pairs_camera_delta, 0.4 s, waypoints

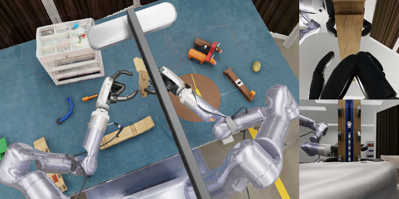R -18 -56 1101, -88 11 -45, -29 -90 34, 44, tips -15 93 120, -32 125 143, -31 74 86, -43 74 67, -58 71 57. L -56 -53 1074, 91 -38 -17, -31 -89 33, 57, tips 24 88 128, 45 132 145, 34 77 77, 47 83 63, 62 81 51. Camera 1262, 0 -35 -94

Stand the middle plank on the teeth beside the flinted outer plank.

R: position x=+0 y=+0 z=+0 rotation rx=-0.1 ry=+0.1 rz=+0.0 grip=-44 thumb thumb_x=+0 thumb_y=+0 thumb_z=+1 index index_x=+0 index_y=+1 index_z=+0 middle middle_x=+0 middle_y=+0 middle_z=+0 | L: position x=+32 y=-12 z=-6 rotation rx=+0.0 ry=+0.2 rz=+0.4 grip=+5 thumb thumb_x=+0 thumb_y=+1 thumb_z=-1 index index_x=+0 index_y=-1 index_z=+0
